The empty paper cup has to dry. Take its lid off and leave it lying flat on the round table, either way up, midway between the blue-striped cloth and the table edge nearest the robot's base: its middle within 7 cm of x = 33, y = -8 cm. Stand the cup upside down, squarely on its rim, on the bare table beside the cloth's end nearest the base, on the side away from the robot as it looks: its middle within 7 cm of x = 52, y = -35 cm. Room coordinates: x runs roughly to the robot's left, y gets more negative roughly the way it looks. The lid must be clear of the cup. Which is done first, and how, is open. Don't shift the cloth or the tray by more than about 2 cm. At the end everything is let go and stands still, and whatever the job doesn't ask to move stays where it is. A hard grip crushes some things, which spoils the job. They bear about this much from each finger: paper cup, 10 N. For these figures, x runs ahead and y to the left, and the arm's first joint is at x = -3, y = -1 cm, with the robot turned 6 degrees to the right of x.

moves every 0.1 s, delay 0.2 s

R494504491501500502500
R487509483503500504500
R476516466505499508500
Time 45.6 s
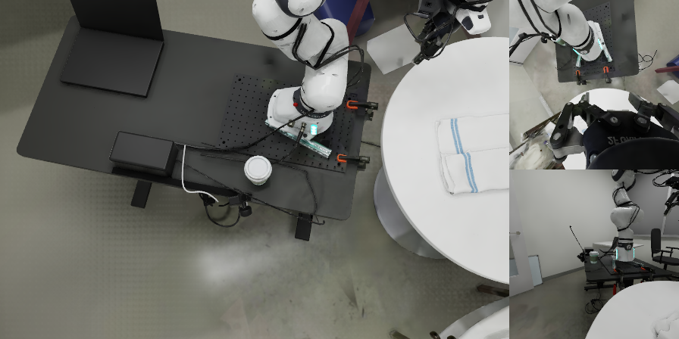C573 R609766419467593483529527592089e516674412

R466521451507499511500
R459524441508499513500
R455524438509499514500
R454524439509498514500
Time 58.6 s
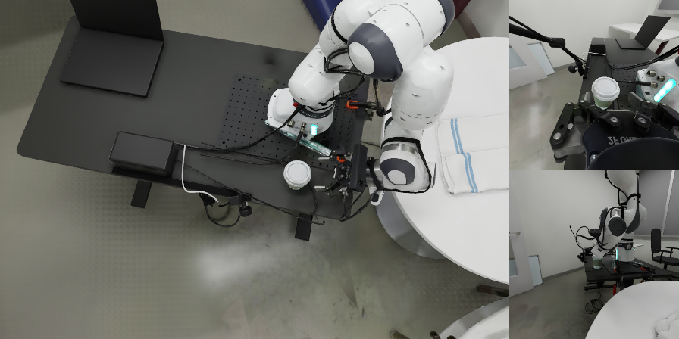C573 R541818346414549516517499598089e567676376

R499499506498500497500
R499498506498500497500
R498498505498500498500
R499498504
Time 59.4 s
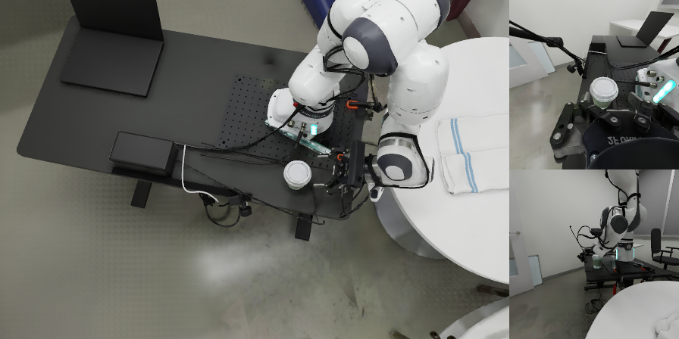C573 R541817348415551514517500599089e564675378

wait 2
R490505500
R481510501501502502500
R473514503501502502500
R471516504501503502500
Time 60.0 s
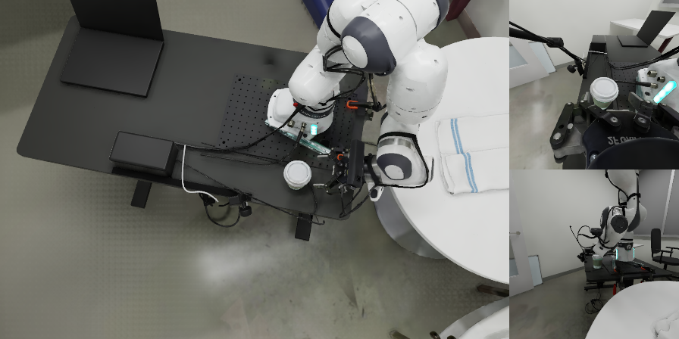C573 R540818348415551514516501599089e563675378

R473515504501503502500
R478514503
R483512502
R487511502
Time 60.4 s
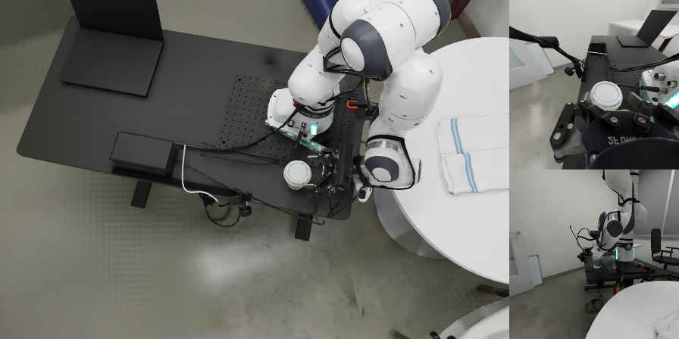C573 R533821349415551515518501598089e564676375

R488510502
R491508501
R491507501
R490507501
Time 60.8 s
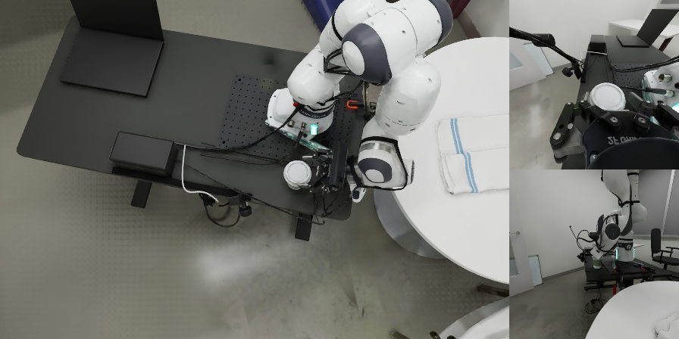C573 R529823349415550516518501598089e565677373

R489508501
R490507501
R493506501
R495504501
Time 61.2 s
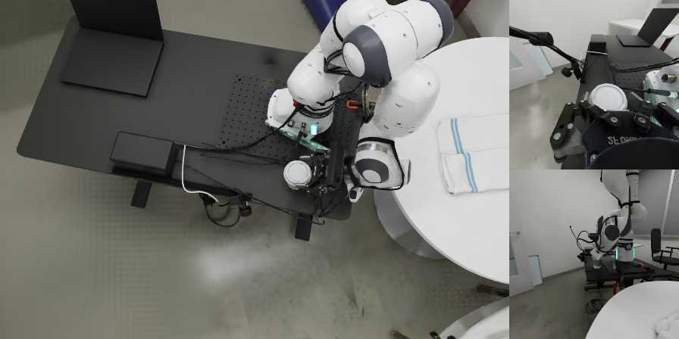C573 R528824350415550515518501598089e565677372

R496504500
R496503500
R496503500
R497503500
R498502499
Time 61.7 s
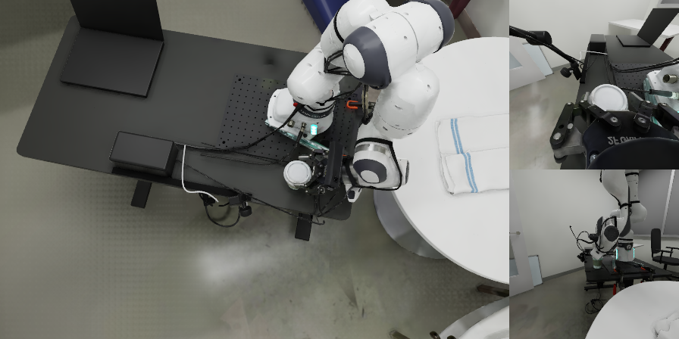C573 R527825350415550516519501598089e565678371

R500501498
R501500497
R502500497
R502500498
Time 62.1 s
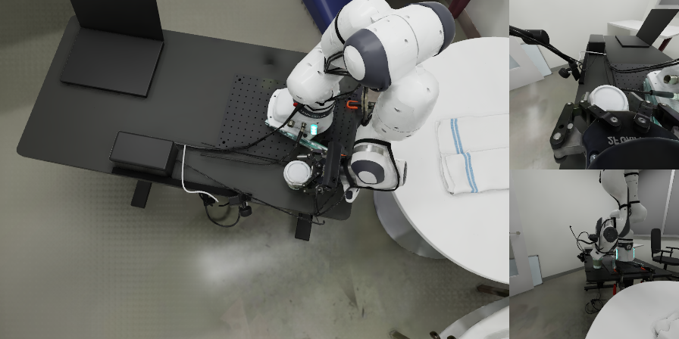C573 R526826351415550517520500598089e566678370

hold
hold
hold
hold
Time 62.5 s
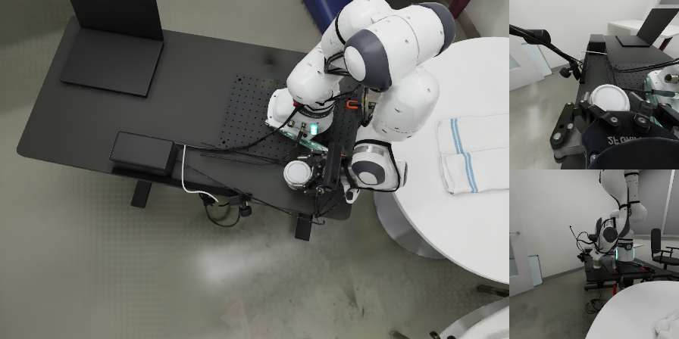C573 R526826350415550517519500598089e566678370

hold
hold
hold
R499499500500500500462
R499499500500500500462
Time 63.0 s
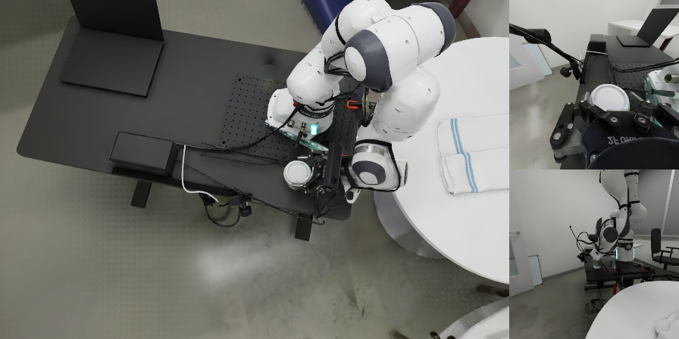C573 R526826350415550516519500598089e566678370

R500499500500500500464
R500499500500500500471
R500499500500500500471
R500499500500500500471
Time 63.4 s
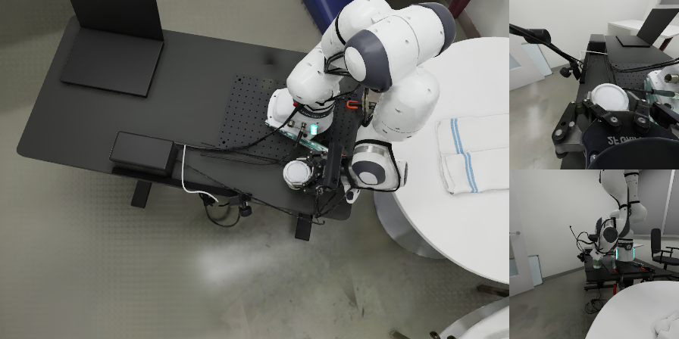C573 R526826350415550517519500598080e566678370

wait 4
R501495500
R501491500
R503485500
R505480500
R506482500
R505487502
R504491505
R503494507
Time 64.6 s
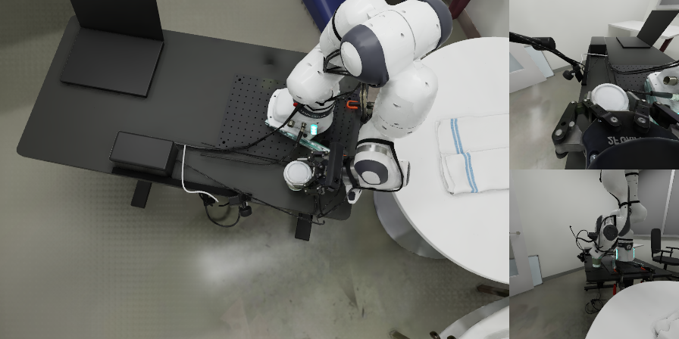C573 R526823348414549515519502598080e564677372

R502495508503500499490
R502495508503500499490
R502496507
R502497504
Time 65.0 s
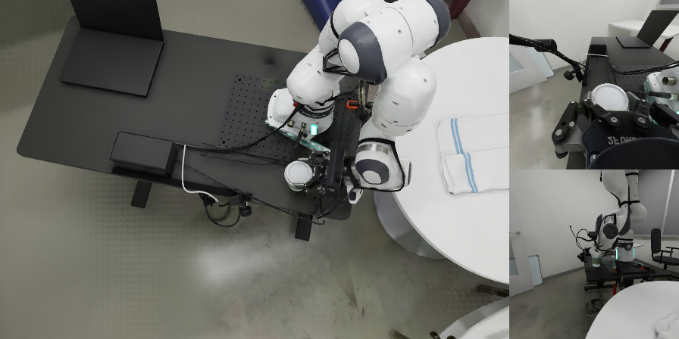C573 R527822349414549516519501598080e563676374

R502498502
hold
hold
hold
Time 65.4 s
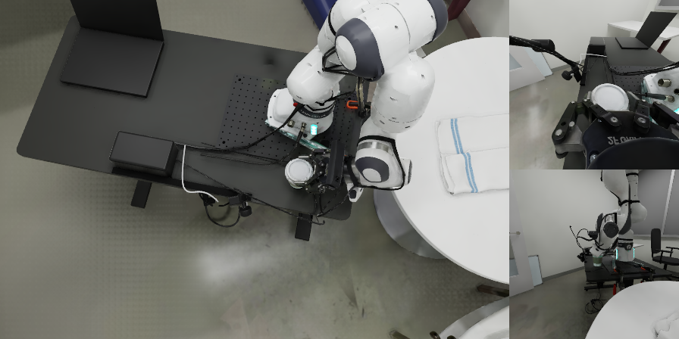C573 R527821350415550517519500598080e561675375

hold
hold
hold
hold
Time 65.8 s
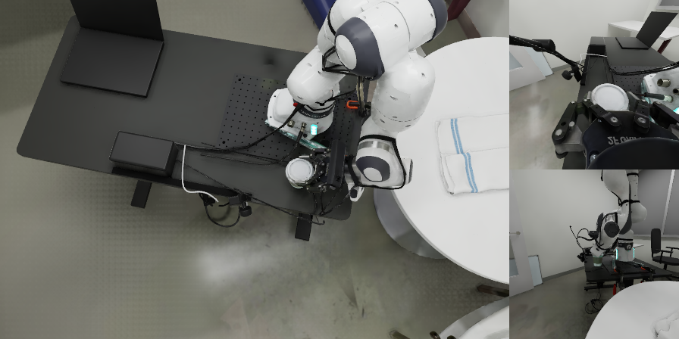C573 R528821350415550516519500598080e561675375

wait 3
R505493499
R512485499
R530479494500504500490
R546475489500507500490
R563479482499514499490
R573486477499519499490
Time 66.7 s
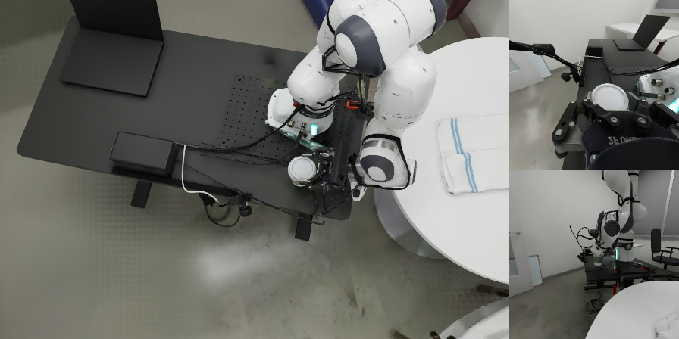C573 R533816351415549521524500597079e562675377

R578492473500523500490
R578498471501525501490
R578503470502526503490
R578506469502526503490
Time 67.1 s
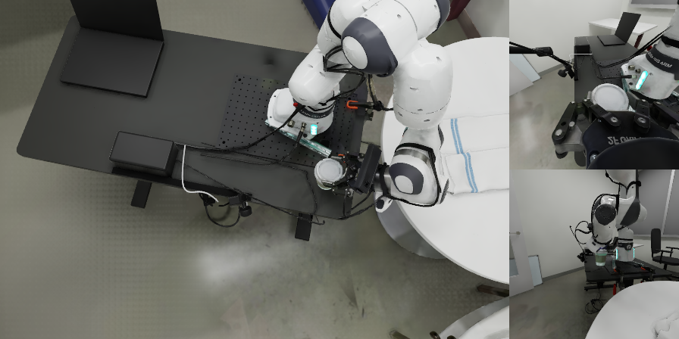C573 R552811347423552536542501591079e565676377

R578508468502527504490
R578508468502528504490
R577509466501529505490
R575509464501530505490
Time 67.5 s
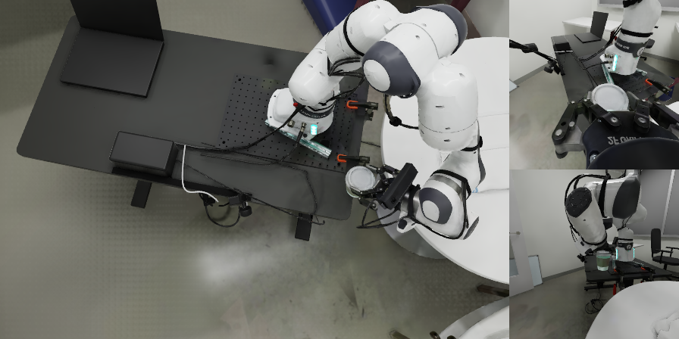C573 R576809341436552556565498576079e575683368

R573510463501532504490
R572511462502533504490
R570512460502534504490
R568513459502535504490
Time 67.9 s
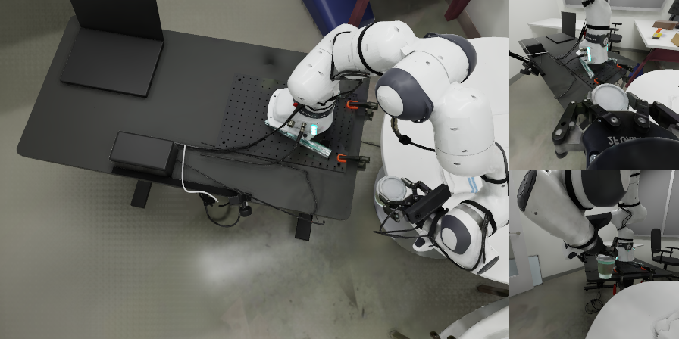C573 R602808332460552575587497549079e583694358

R567514458502535504490
R566514458503535504490
R565513458503536504490
R565513458503536504490
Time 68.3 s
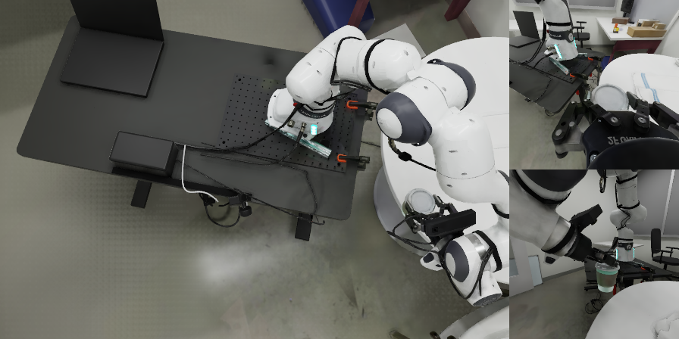C573 R621809324486551585598496519079e585703350

R564513458504536504490
R565515458503536504490
R565517457502537504490
R565518458502537504490
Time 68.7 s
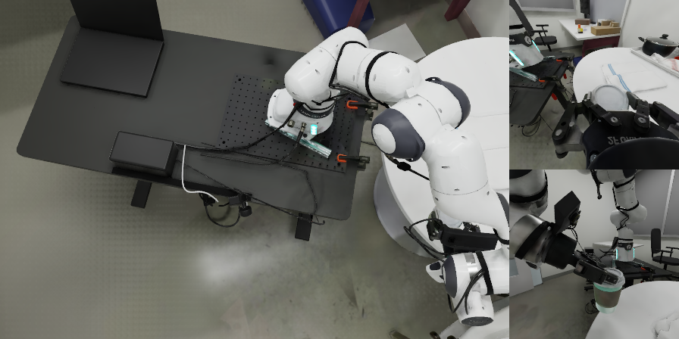C573 R641809314517549586598496483079e585710344

R557520462502534504490
R550522466503531504490
R531529476503522504490
R515535484503514504490
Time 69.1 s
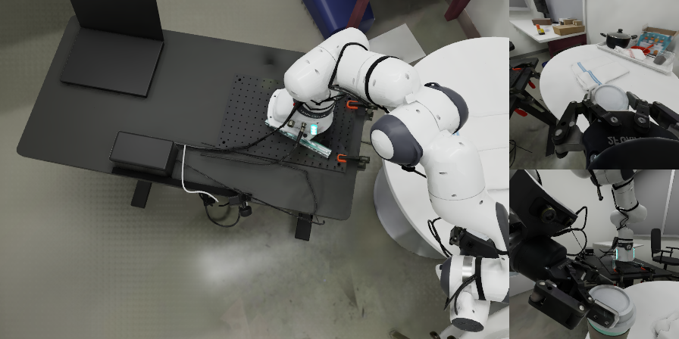C573 R661810303546548575587495451079e585712342

R504539490503509504490
R500541492503507504490
R499539492502505503490
R498537491502505503490
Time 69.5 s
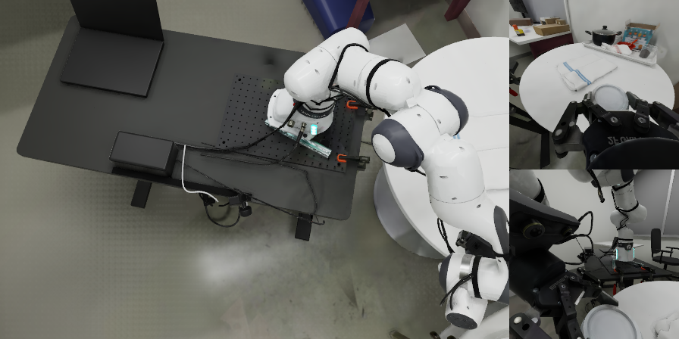C573 R668816300554548570580496440079e586715341

R499531490501504502490
R499527490501504502490
R499522490500503501490
R499519490500503501490
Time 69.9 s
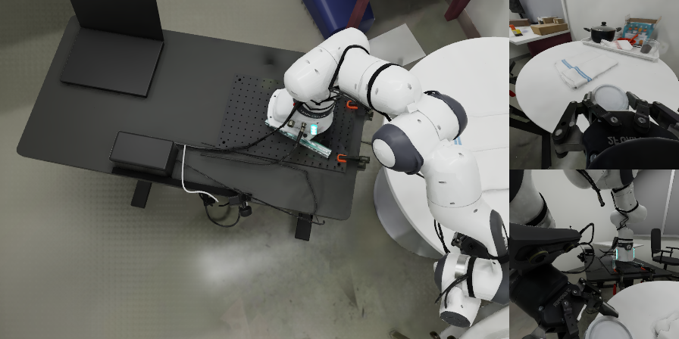C573 R667821301554547569579498439079e587718340

R499517490500503501490
R499516491500503501490
R499516491501503501490
R498516492501503501490
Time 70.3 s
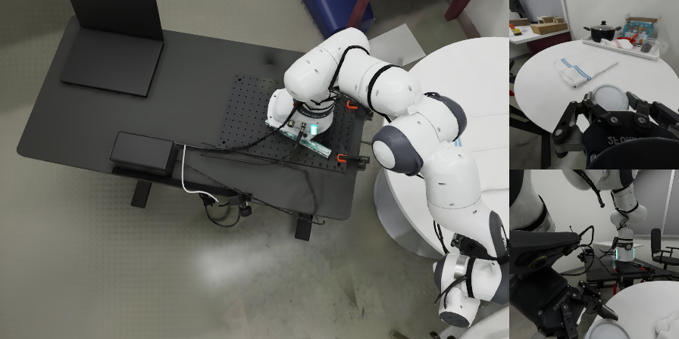C573 R667822300554548569579498439079e587719340

R498515493501503501490
R498511495
R499510497
R499510497499500503490
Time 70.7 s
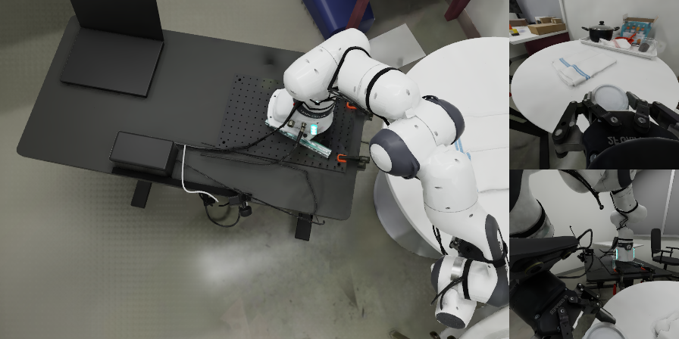C573 R667824299556546569578498438079e586721338

R499510497499500503490
R499510498499500503490
R498510498499500503490
R498510498
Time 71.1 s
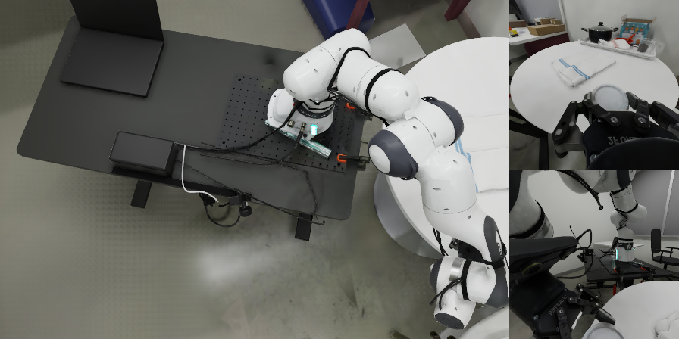C573 R668824299556546569578498437079e586721338

R498510498
R498510498
R498510499
R498510499
R498511499501500506490
R498512499504500509490
R494512501503499508490
R490512505502499507490
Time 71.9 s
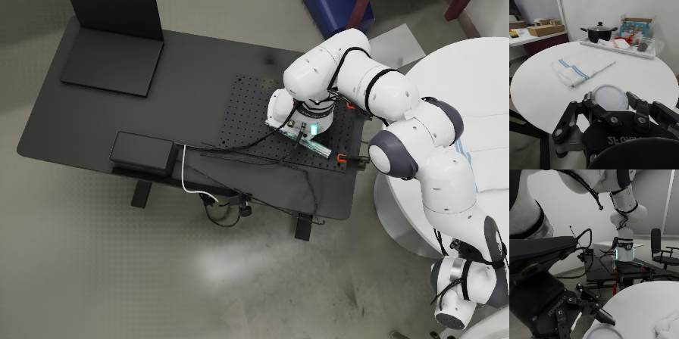C573 R668824298556546569577500437079e586721338

R486512508502498506490
R483512510502498506490
R482511511503498508490
R481510512504498509490
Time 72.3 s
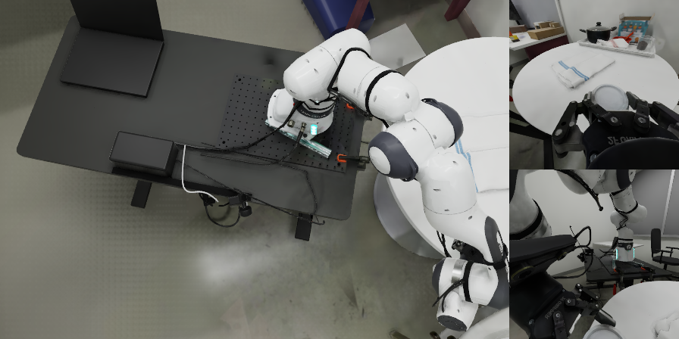C573 R668824298556546569577503436079e586722338

R481509512506498511490
R481508512507497513490
R481507511508497514490
R482507510508497514490
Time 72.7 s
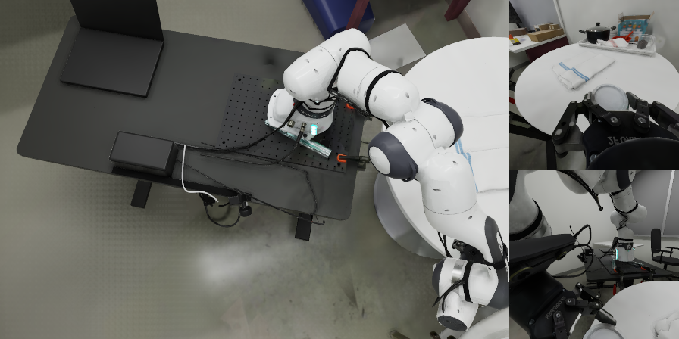C573 R668823298555546570576508435079e586723338

R483507509508497514490
R484507509509496514490
R484507509509496514490
R485507509509496514490
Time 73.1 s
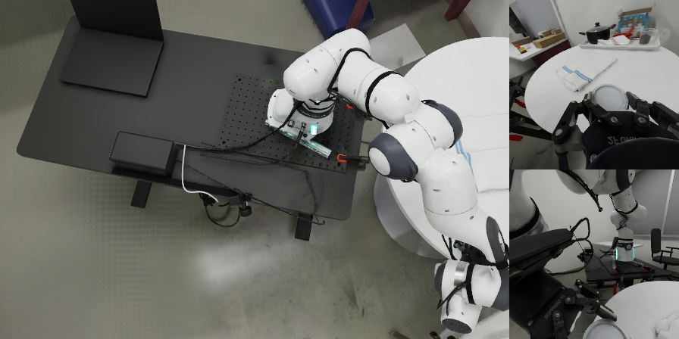C573 R668823299552545572575517436079e586724337

R487505507507496512490
R489503505506496511490
R491500503504496509490
R494497501503496507490
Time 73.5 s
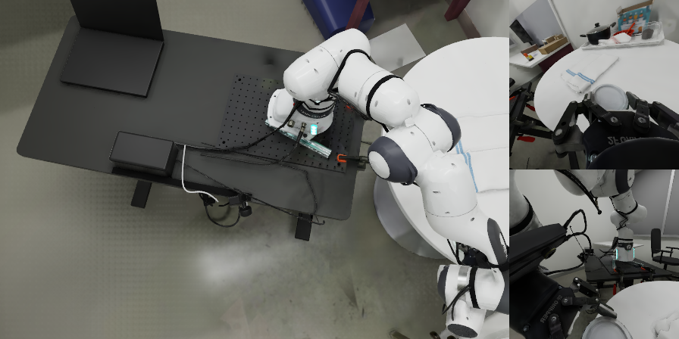C573 R668822299548544575573527437079e587727336

R494491501502496505490
R494486501501497503490
R491481504497497498490
R489475506493497493490
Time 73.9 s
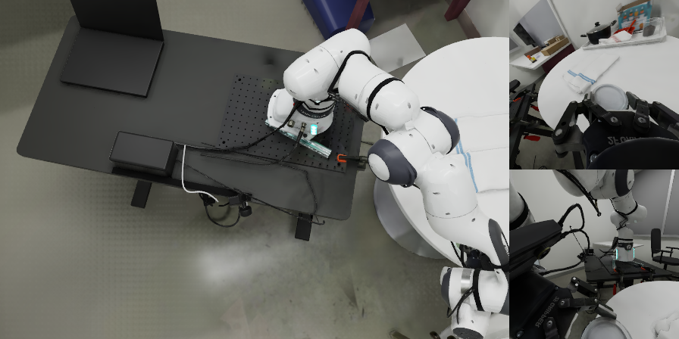C573 R668821298546545576573530438079e587729336

R483472511490497489490
R478470517488498487490
R480474519491499490490
R483478519495500494490
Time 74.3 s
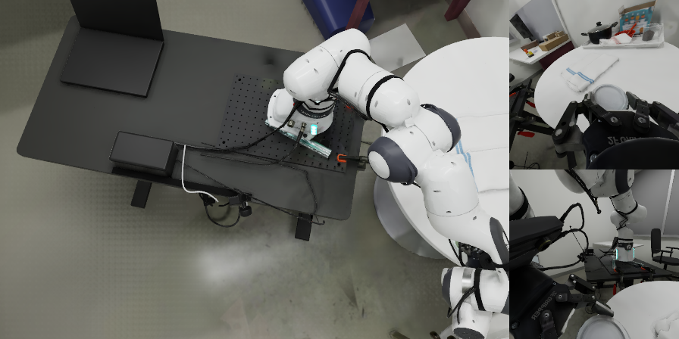C573 R668819297548547574576521438079e586726337

R488482517498500497490
R491486515
R493488513
R494489511
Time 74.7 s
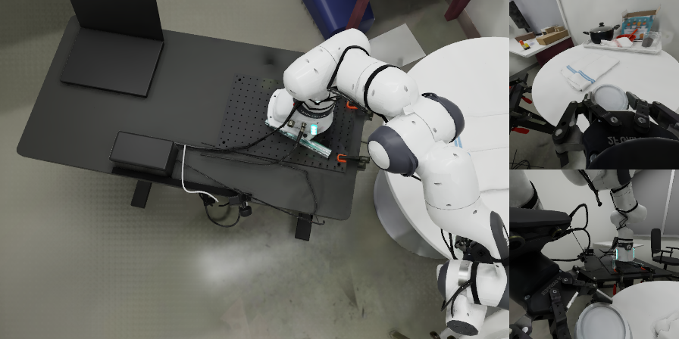C573 R664816298550548572577513438079e584717339

R495490511
R495493510
R496498508
R497502506
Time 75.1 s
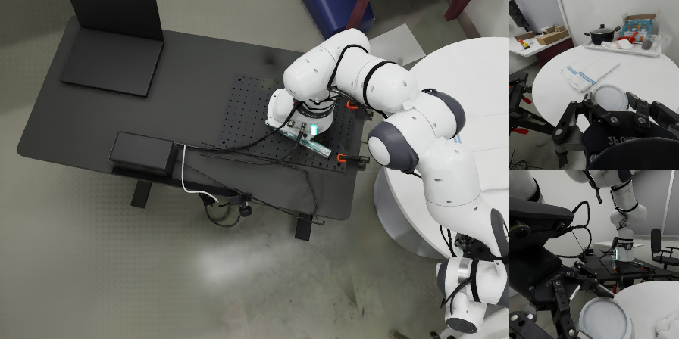C573 R664813300551548572578511438079e584715340

R498504503
R499504500
R500502498
R501501497
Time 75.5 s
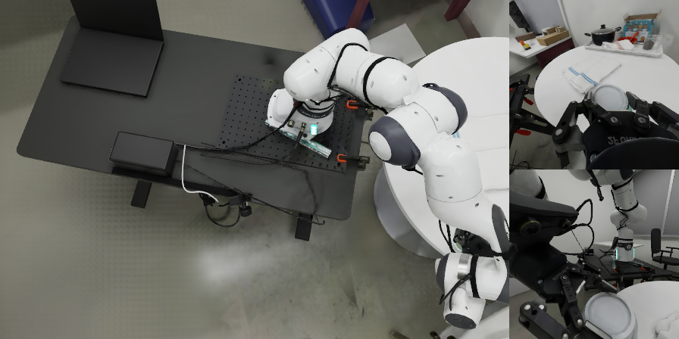C573 R663812302550548572577512438079e584712342

R502501498
R502501498
R502501498
R502501498
R502501498
R502501498
R502501498
R501501499
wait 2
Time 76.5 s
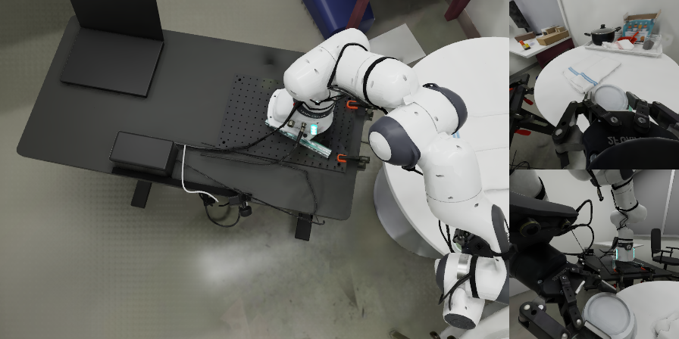C573 R663812302551548572577511438078e584712342

hold
hold
hold
hold
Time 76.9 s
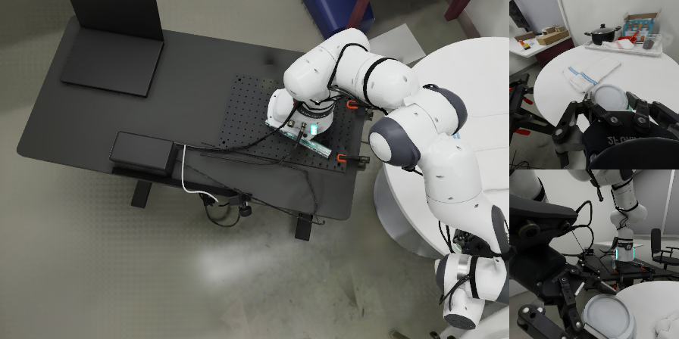C573 R663813301551548572577511438078e584712342

hold
R493500517500498498490
R487502533499495496490
R478504555497492495490
R470504572495490494490
R465506581494491494490
R461507585493492495490
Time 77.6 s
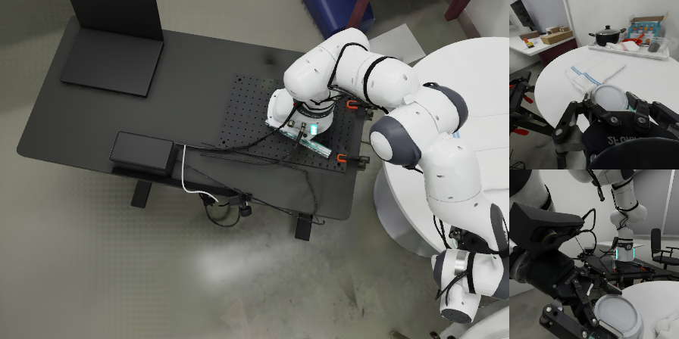C573 R661816311548545575582507443078e584710344

R459512585493493497490
R458516584494495498490
R459522582495497499490
R460526579496499499490
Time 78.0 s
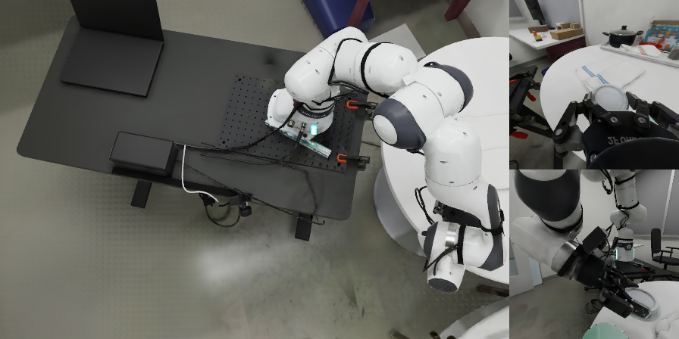C573 R654821330545545577586502449078e584702349

R462528577497501499490
R463529576497501500490
R465529571497501500490
R467529567496500500490
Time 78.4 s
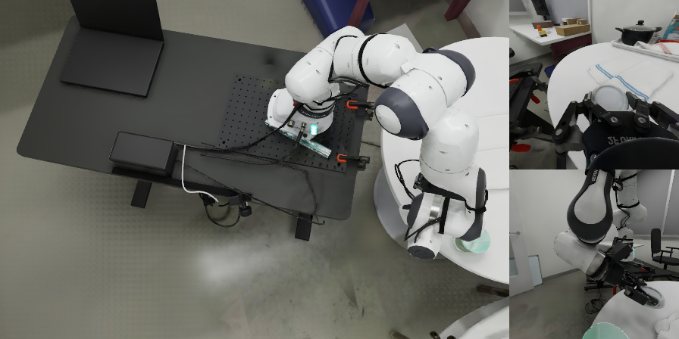C573 R645831352544546577587500451078e584697354

R472528553496500500490
R477528542496500500490
R483523525497500501490
R488519514
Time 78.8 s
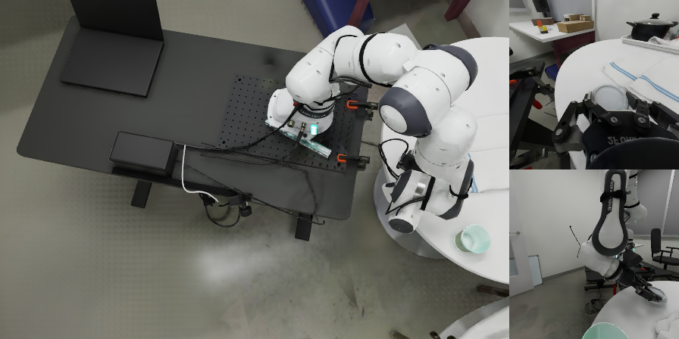C573 R637840370544546577587500450078e585698355

R492511507
R494506504
R496503503
R496502503
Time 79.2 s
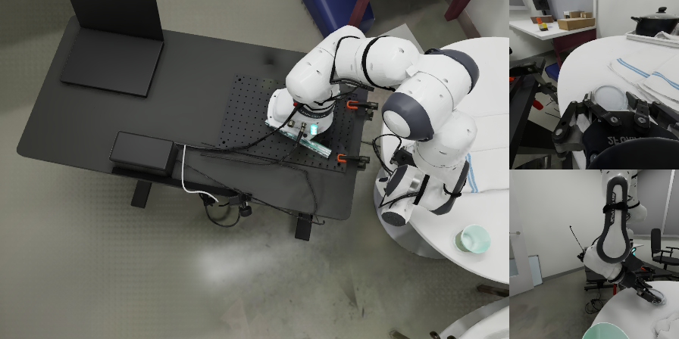C573 R635845374544546577587500450078e587700354

R496502503
R496502503
R496502503
R495501503
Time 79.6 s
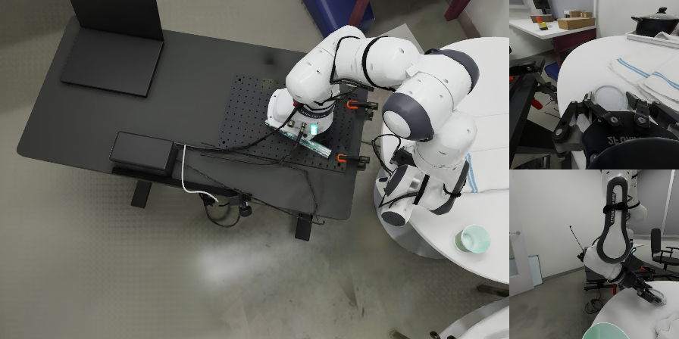C573 R635845374545546577587499450078e587700354

R495501503
R495501503
R496501502
R497501501
